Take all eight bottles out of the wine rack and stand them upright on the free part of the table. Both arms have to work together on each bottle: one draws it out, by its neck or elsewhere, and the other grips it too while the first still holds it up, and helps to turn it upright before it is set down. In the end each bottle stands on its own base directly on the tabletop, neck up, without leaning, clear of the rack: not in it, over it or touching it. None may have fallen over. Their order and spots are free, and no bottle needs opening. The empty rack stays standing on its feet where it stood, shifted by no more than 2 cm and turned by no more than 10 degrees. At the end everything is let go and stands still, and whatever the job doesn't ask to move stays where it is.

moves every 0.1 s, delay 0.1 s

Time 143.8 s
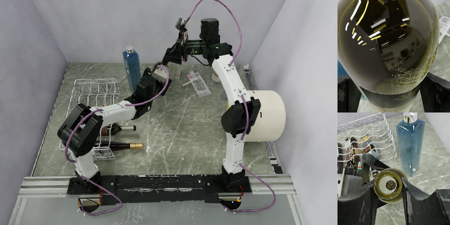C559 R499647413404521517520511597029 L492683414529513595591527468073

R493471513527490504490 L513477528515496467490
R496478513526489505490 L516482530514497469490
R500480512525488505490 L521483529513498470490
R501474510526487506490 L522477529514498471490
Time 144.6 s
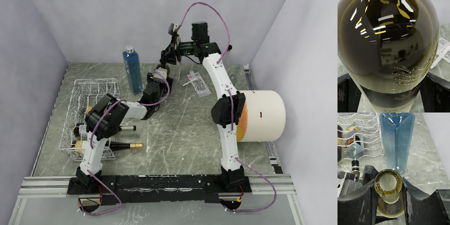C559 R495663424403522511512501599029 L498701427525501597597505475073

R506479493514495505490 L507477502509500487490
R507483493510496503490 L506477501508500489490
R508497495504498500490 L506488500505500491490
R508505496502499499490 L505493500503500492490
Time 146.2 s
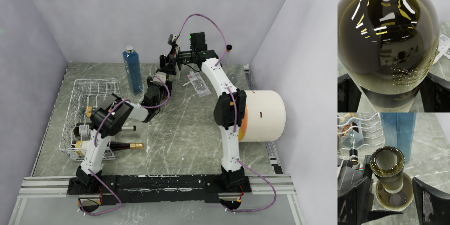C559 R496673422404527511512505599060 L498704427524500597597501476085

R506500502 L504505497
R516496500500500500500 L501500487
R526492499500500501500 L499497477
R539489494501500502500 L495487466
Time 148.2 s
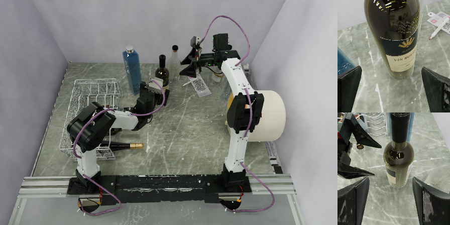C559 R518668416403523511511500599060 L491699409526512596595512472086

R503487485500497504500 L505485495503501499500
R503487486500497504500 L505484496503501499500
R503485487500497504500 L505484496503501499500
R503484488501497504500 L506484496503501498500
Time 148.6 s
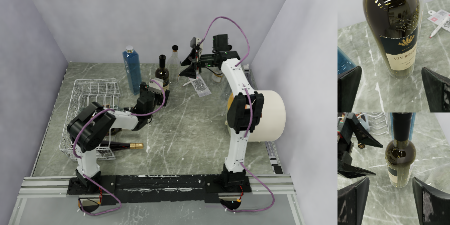C559 R518669416403523510511501599060 L491699409526512596595512472086

R503484488501497504500 L506484496503501498500
R503484488501497504500 L506484496503502498500
R503483488501497504500 L506484496503501498500
R503484488501497504500 L505484496503501498500
R503485489501497504500 L505484496503501498500
R503487490500498503500 L505484496503501498500
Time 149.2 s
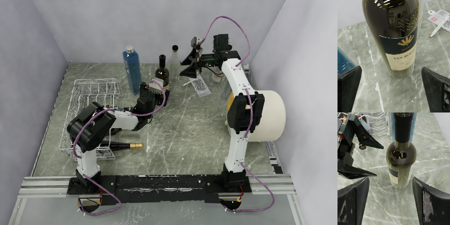C559 R518667415403522510510501599060 L491699409526512596595512472086

R503490491500498502500 L505484496503501498500
R503491491 L505484496503501498500
R503491491 L505484496503501498500
R502490492 L505483496503501498500
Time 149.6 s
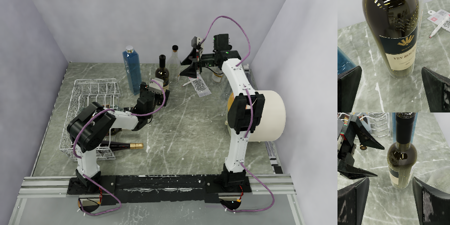C559 R518667415403522509510501600060 L491699408526512596595512472086

R503490492 L505485497503501498500
R502490492 L503488498
R502490492 L501493500
R502490492 L501495500
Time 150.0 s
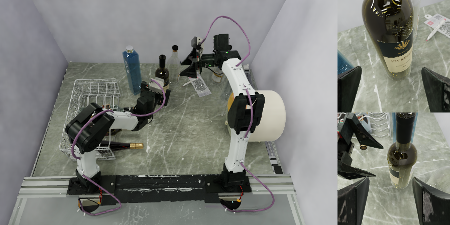C559 R518667415403522509510501600060 L492696408528510596595512471086

R502490492 L501495500
R502490492 L501494500
R503490492 L501495500
R503490492 L501495500
R502490492 L501495500
R502490493 L501494500
R502491494 L501495500
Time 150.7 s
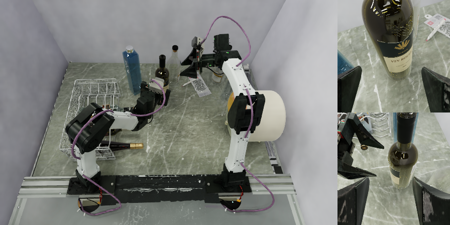C559 R518667414403522509509501600060 L492696407528510595595512471086

R502491494 L501495500
R502492494 L501495500
R502492494 L501495500
R502491494 L501495500
R502491494 L501495500
R502491494 L500495500
R502491494 L500495500
R502491494 L500496501
R501492495 L500497501
R501494497 L500498501
R500497498 L500498501
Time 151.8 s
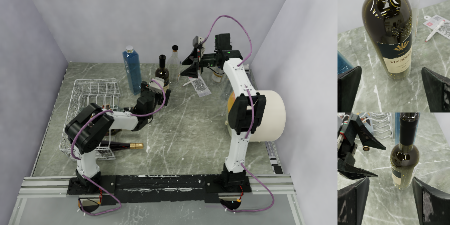C559 R519665413402520508509501600060 L492695407528510596595512471086

L500498501
L500498501
L499498501
R500499501501500501500 L494488492498502507500
R499496502502500501500 L490479484496504514500
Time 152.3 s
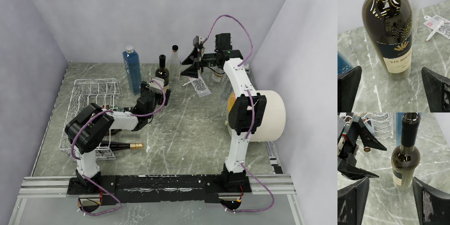C559 R518665412402520508508501600060 L492695407528510595595512471086

R498503489502498502500 L484470477493506521500
R496512476502497503500 L482470473491507525500
R490522467501496504500 L480482474489508528500
R483524468502496505500 L480489476487509530500
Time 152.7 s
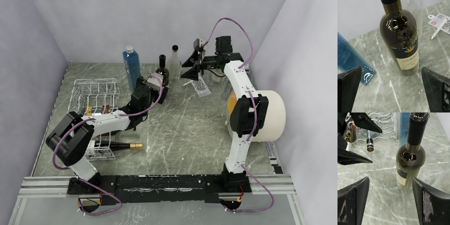C559 R519668406402518506507502600060 L486680400528516595591527468086

R483516482504496504500 L486501482488508524500
R477519486504496504500 L483499481488507524500
R473522487503496504500 L480496479488508525500
R478522488501497503500 L484497484490506520500
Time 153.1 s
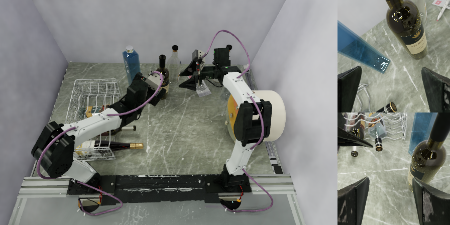C559 R515674399401515504504500600060 L481677394529531591581543460086

R475522489501497503500 L479490483491507520500
R472521491503498503500 L475490482490507521500
R477521492502499502500 L478496485490506519500
R473525491501499502500 L474494484491505519500
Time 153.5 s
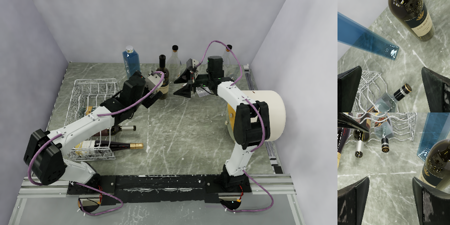C559 R509680394401512500500500600060 L476672390528539588571552453086

R472525496502500502500 L471495483491506520500
R475527498 L473498485491505518500
R471533499500501501500 L471496485491505518500
R468539502499502501500 L471496484491505518500
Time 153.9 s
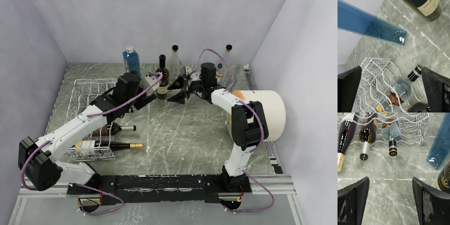C559 R502684389401509496495498600060 L469669385525548584560561448086

R468546503498502501500 L472498484491505518500
R466553503496502501500 L470499484491505518500
R465551505497502501500 L469499484491506518500
R465548507498503502500 L469500485491506519500
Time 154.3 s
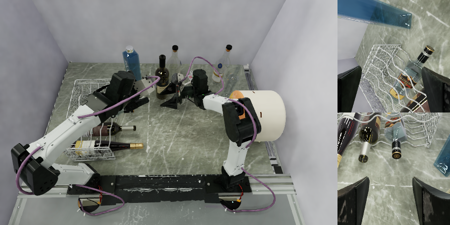C559 R492694388401507492491497600060 L460666380519557580546567441086

R464547507498503502500 L469501485491506519500
R463546508498503502500 L470502485491506519500
R463543510499503502500 L470503486491505518500
R462536512500504502500 L471504487491505518500
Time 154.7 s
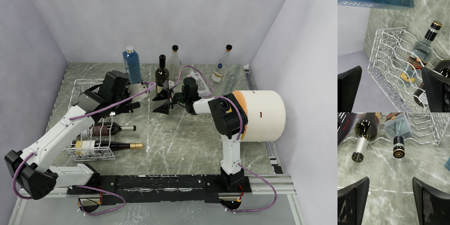C559 R483707387401506489489500599060 L451666376512564576531570435086

R463528513501505502500 L475504490492505516500
R467524512501505502500 L478504492492504514500
R471522511500505501500 L482503493493504512500
R476522510499506500500 L485502495494503510500
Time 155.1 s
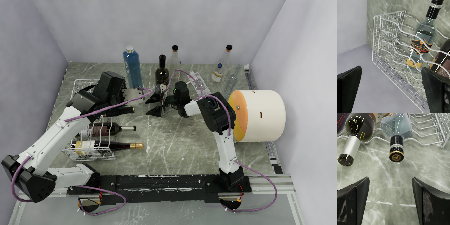C559 R475712389401505488488498599060 L445667373507569572520570431086

R483520508498506500500 L489501497496502507500
R488517507498506500500 L488501498496501507500
R492515506498505500500 L487501498496501507500
R493514506498505500500 L486503498495501508500
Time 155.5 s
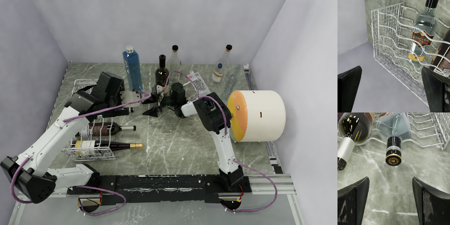C559 R471714389401505489488498599060 L443667372505571570512569429086

R493514506498505500500 L486503498495501509500
R493514506498505500500 L486503498495501509500
R493514506498504499500 L485503498495501510500
R493515505498504499500 L486503499496500508500
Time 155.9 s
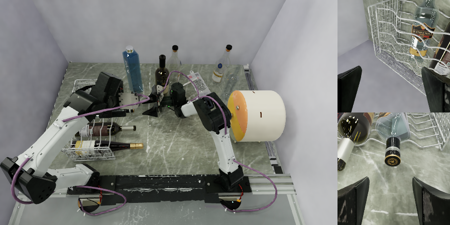C559 R471714390401504489489497599060 L440668371502573568506568427086

R493515505498504499500 L489502499497499506500
R494517504497504499500 L492502500497498504500
R494517504497504499500 L493502499497498503500
R494517504497504499500 L494503500497498503500
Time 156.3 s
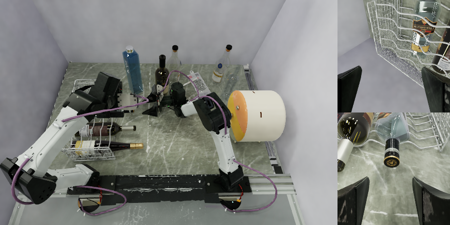C559 R471713390401504489489497599060 L438668371500574568502568426086

R494517504497504499500 L494503500497498503500
R494517504497504499500 L494503500497498502500
R494515503498504499500 L495503500497498502500
R495510503499503500500 L495503500497498502500
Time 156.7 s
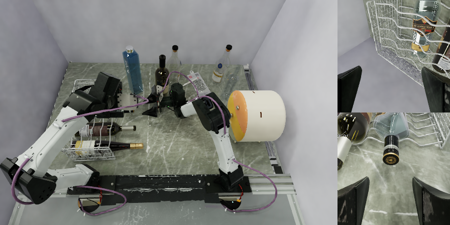C559 R471716390401505490490498599060 L438668371500574568502568426086

R495507503499503500500 L495503500497498502500
R495507502 L495503500497498502500
R495507503499503500500 L495503500497498502500
R495508502 L495502500497498502500
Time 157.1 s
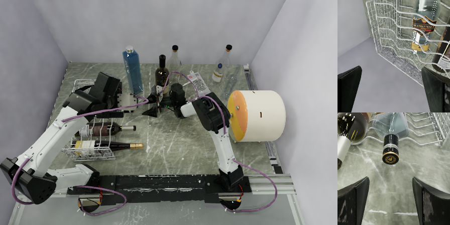C559 R471716390401505490490498600060 L438668371499574567502567426086

R495507502 L497502501
R495507502 L499501502
R496507502
R496508502
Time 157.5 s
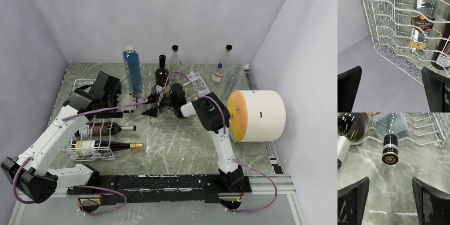C559 R471716390401505491490498600060 L437668371497575566502566425086

R496508502
R496508502
R496508502
R496508502
R496507502
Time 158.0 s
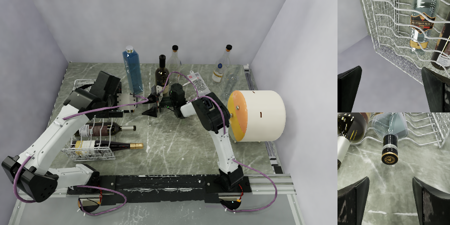C559 R470716391400505491491498600060 L437668371497576565502565424086

R497506501
R498502501
R499499502
R499498501
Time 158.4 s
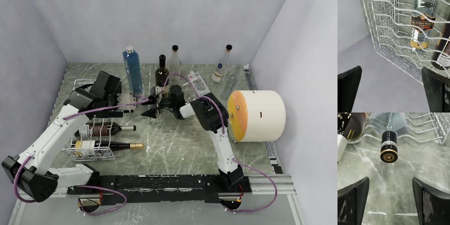C559 R470718391400505493492499600060 L437668371497576565502566424086

R499499501
hold
R485501499
R470503498
R457506497
R466507497
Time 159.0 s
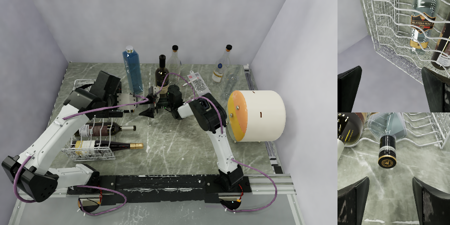C559 R465718391400504492492498600060 L437668371497576565502565424086

R472506499
R477504502497502498500
R480502505498502498500
R485503505498502498500
